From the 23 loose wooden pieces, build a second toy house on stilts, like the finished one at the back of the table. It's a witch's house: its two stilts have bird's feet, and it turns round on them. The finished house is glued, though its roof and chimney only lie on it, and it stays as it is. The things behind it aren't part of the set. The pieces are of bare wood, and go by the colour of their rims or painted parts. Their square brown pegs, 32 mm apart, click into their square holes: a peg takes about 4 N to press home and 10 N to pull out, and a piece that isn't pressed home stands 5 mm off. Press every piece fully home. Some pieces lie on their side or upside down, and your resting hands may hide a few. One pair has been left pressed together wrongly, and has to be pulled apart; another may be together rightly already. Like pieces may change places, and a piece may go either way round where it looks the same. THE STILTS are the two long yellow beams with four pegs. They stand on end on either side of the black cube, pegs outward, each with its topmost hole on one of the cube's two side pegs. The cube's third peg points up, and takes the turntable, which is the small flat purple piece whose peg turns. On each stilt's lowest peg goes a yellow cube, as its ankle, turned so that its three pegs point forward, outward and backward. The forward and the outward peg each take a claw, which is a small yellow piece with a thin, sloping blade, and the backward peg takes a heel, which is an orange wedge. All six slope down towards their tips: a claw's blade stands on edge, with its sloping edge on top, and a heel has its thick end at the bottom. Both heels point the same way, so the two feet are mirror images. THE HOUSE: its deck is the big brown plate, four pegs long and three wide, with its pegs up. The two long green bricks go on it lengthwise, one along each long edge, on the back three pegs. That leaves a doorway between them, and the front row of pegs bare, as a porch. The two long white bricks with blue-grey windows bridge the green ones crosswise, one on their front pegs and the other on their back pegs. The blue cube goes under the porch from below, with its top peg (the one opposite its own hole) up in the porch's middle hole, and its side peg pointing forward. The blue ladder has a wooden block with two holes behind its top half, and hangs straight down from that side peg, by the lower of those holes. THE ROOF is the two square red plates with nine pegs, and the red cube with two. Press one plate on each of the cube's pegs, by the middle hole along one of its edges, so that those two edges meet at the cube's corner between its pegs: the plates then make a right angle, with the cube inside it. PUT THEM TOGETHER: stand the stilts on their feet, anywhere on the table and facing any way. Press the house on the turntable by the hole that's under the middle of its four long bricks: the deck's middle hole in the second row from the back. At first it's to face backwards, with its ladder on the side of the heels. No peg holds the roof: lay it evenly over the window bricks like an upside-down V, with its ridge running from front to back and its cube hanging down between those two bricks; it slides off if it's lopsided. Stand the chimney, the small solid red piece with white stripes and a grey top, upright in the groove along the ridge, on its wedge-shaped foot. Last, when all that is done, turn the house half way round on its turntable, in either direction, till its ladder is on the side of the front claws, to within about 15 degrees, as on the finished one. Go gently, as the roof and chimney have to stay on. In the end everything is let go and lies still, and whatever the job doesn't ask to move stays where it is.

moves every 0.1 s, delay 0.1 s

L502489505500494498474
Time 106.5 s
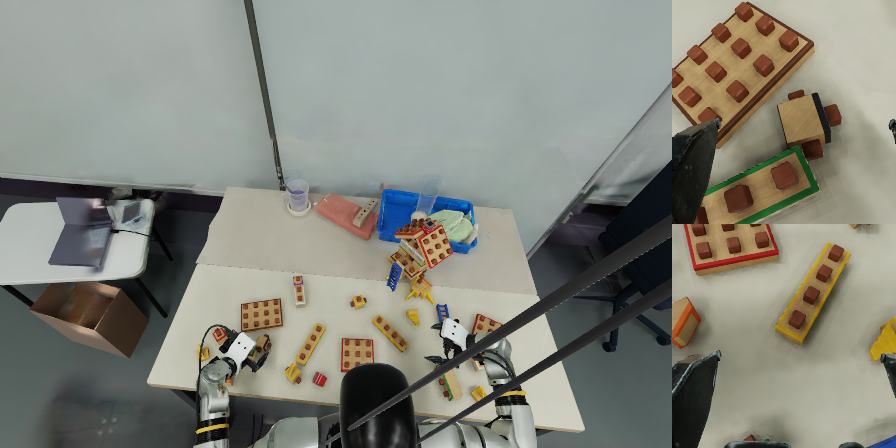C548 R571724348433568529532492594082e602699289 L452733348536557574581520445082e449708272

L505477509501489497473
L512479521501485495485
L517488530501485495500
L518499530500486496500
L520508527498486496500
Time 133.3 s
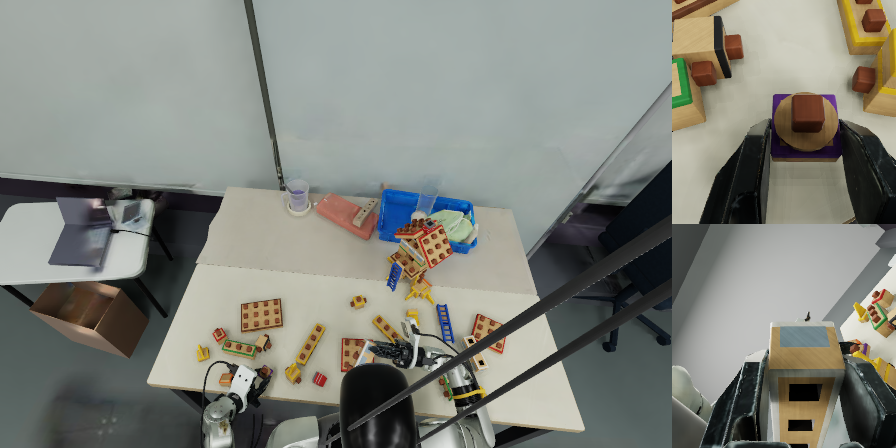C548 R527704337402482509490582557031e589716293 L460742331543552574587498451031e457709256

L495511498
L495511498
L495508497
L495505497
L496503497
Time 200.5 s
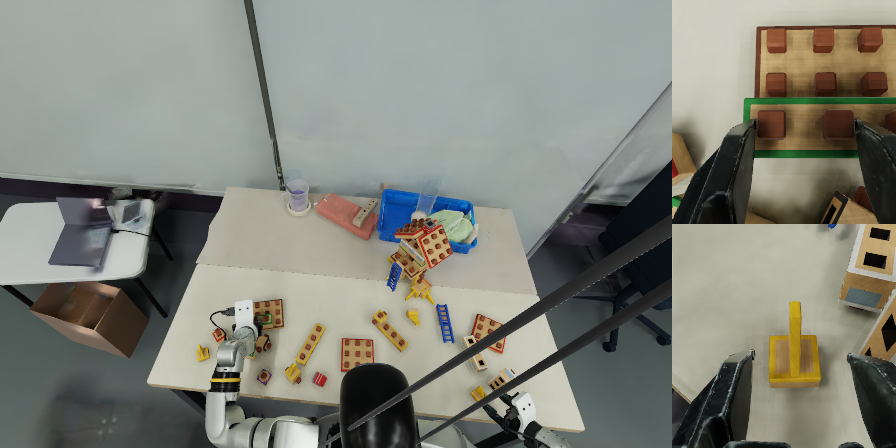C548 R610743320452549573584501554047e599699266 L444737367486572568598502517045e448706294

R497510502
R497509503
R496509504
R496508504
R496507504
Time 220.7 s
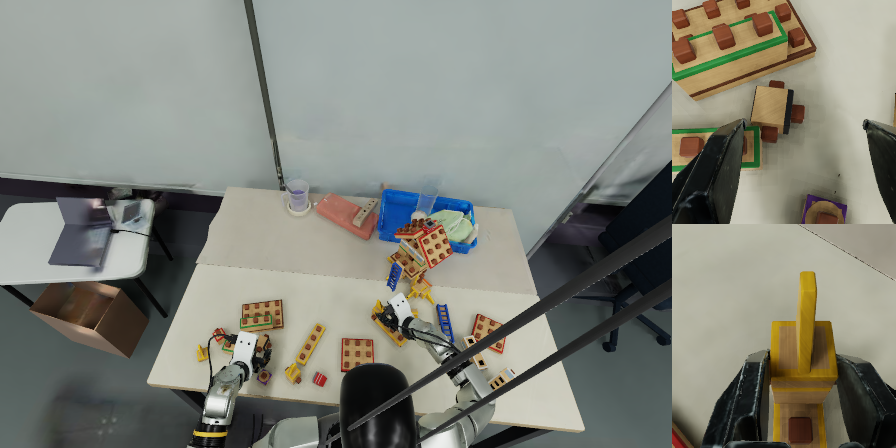C548 R541737378445555562576503565031e590705310 L457729343522563575597497474056e446700267

L517504480505514499500
L519506477505515499500
L516509477503512499500
L515507480503512499500
L514507481502511499500
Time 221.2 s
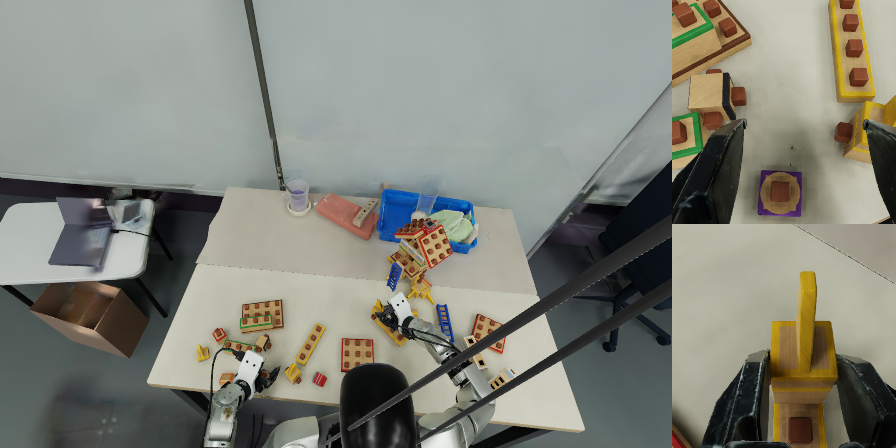C548 R541736378445555563576503565031e590705310 L465730334539556574589499454056e451700257

L513509480501509499500
L510509482500507499500
L508509485499505499500
L506508487499504499500
L505508487498504498500
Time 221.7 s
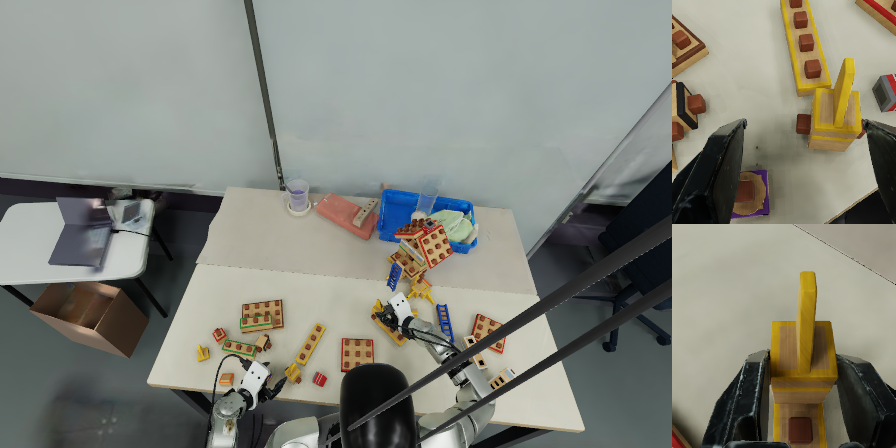C548 R541736378445555563576503565031e590705310 L470731329549552570582501442056e453700253

L505508487498503498500
L504508487498503499500
L505508487498503499500
L503508489498502499500
L501508491497500498500
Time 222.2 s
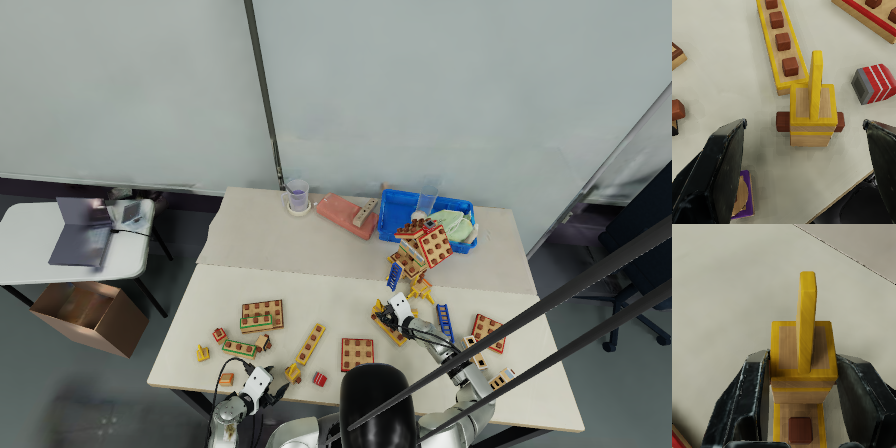C548 R541736378445555563576503565031e590705310 L472732326554550568577502437056e455700251

L500507493496499498500
L500507494496498499500
L500506494496498499500
L500506494497499499500
L500504495
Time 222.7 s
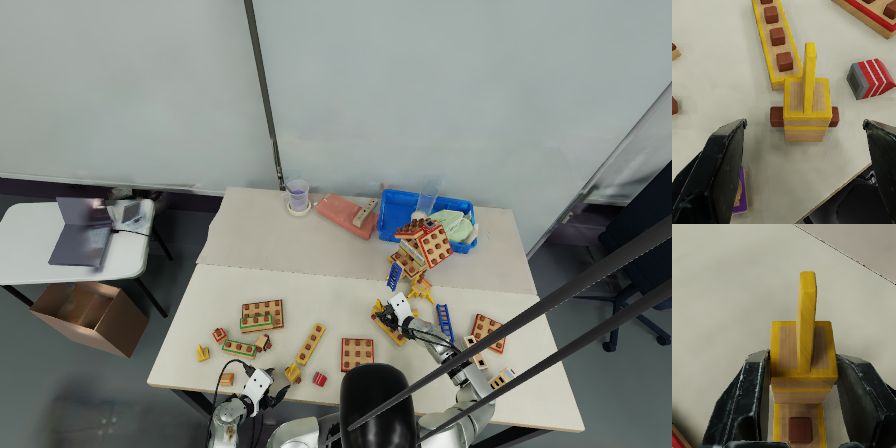C548 R541736378445555563576503565031e590705310 L472733325554551567577501437056e455700251

L500503497
L499502498
hold
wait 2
L504506504
L509512507
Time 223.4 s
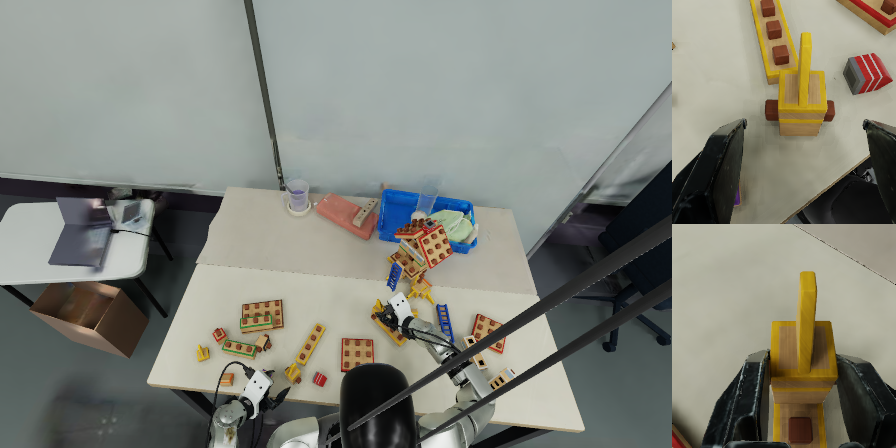C548 R541736378445555563576503565031e590705310 L473734324555551567577500437056e455700250

L511516510
L510515509
L509513508499501500500
L506508505
L505506504
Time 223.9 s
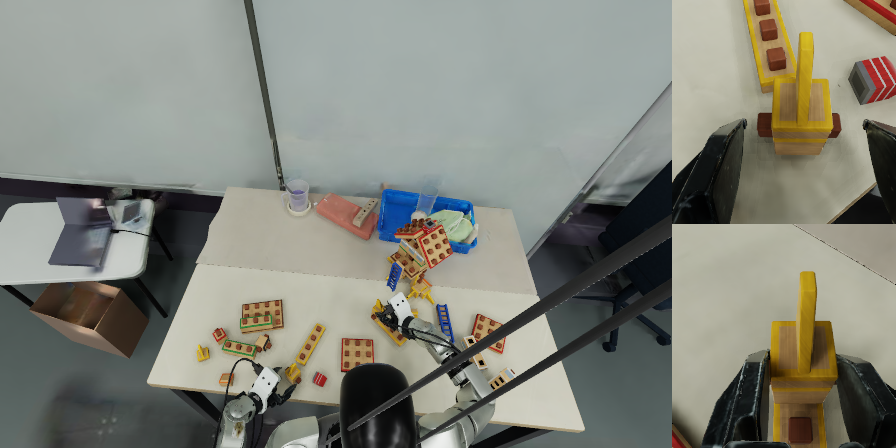C548 R541736378445555563576503565031e590705310 L477739328555551566577500436056e455704254

L504505505
L505505506
L504504505
L504504504
L505504505
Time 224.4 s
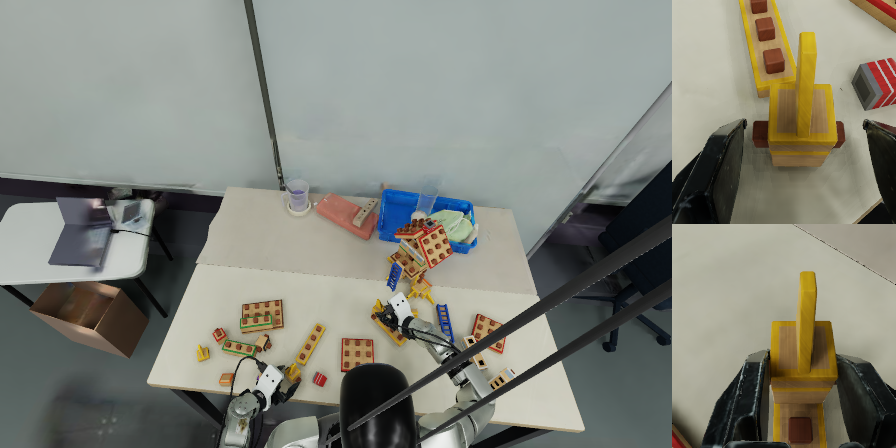C548 R541736378445555563576503565031e590705310 L478741330555551566577499436056e455706256

L504503504
L502502503
L501500502501500500460
L501500501501500500460
L501499501501500500460
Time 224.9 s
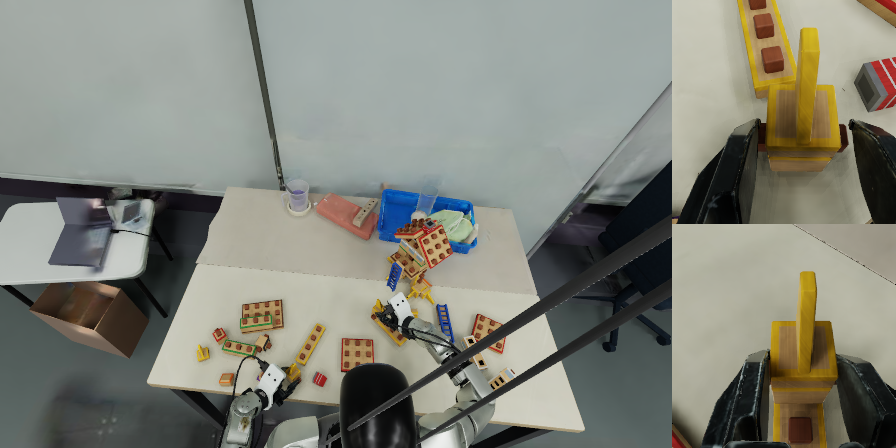C548 R541736378445555563576503565031e590705310 L479742331555551566577499436036e455707257

L501499502501500500470
L501499502501500500470
L501499501500500500470
hold
hold
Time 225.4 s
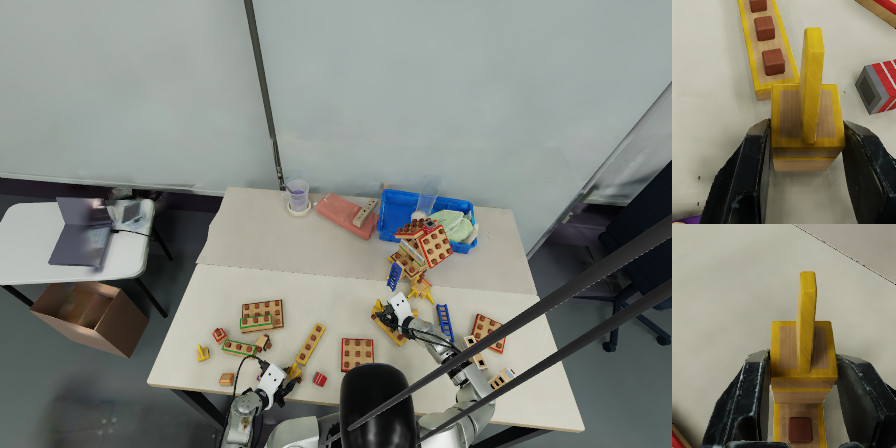C548 R541736378445555563576503565031e590705310 L479742331555551566577499436031e455707257

hold
hold
L501488501
L501476503
L508466519501497500490
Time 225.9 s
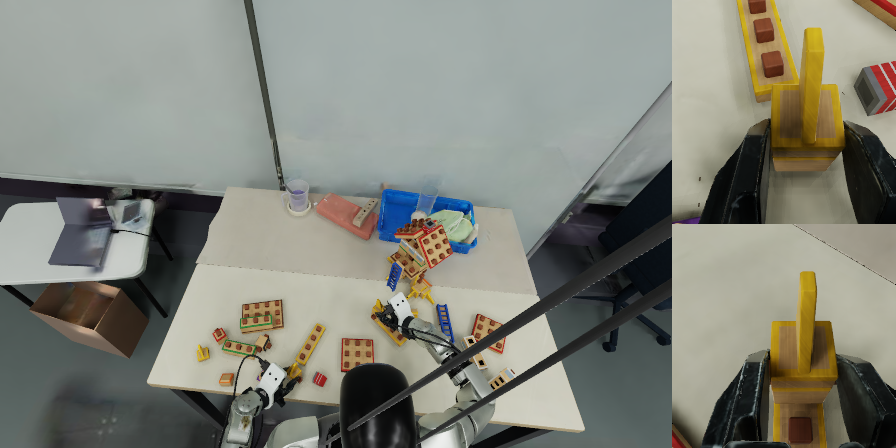C548 R541736378445555563576503565031e590705310 L479740331555552566577500436031e454707258

L515465533501494500490
L519474538500493500490
L518487533497493499490
L516497529495494499490
L517502530495494500490
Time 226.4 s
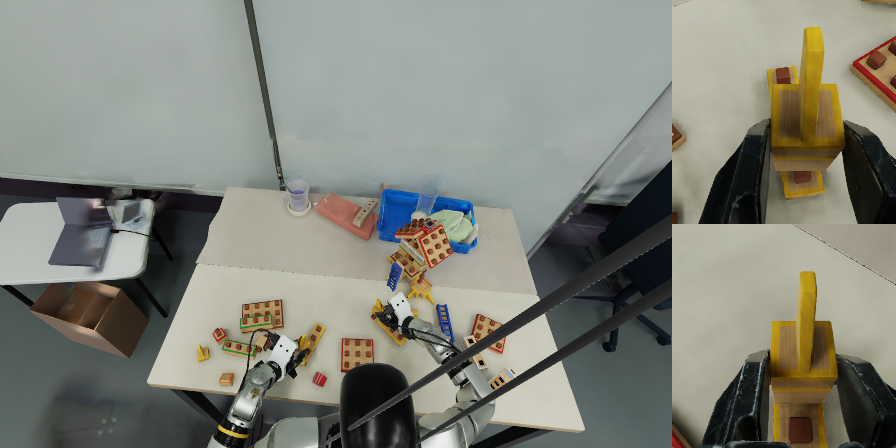C548 R541736378445555563576503565031e590705310 L486727347549549572582503442031e450709273

L516506532495494500490
L516508532495494500490
L515508532496494501490
L514509530496494501490
L512506527497495501490
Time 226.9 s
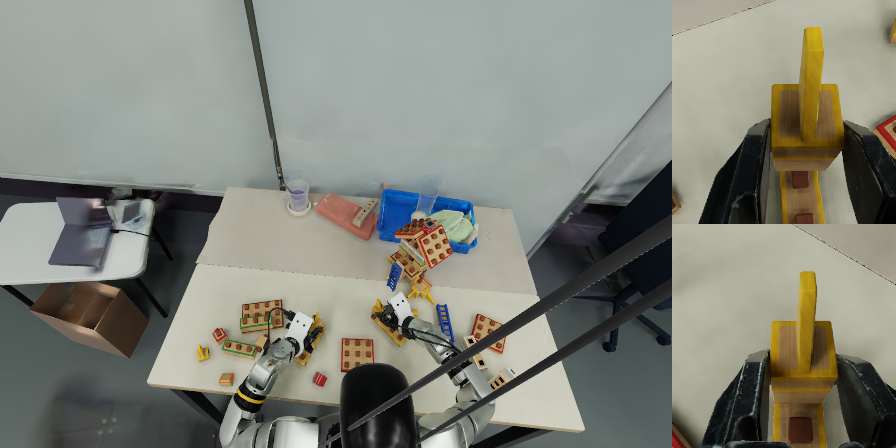C548 R541736378445555563576503565031e590705310 L493726362543551575586502449031e454714293

L509505521498496501490
L506507517499497501490
L504507515500497501490
L504504515
L504501513501498501490
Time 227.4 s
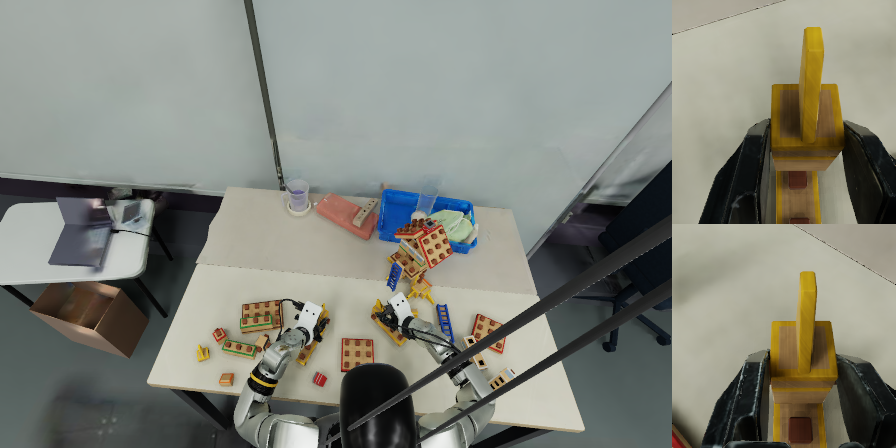C548 R541736378445555563576503565031e590705310 L497730369540554575588500453031e459716301

L503500510
L502502507
L501503505
L502504504
L502505503
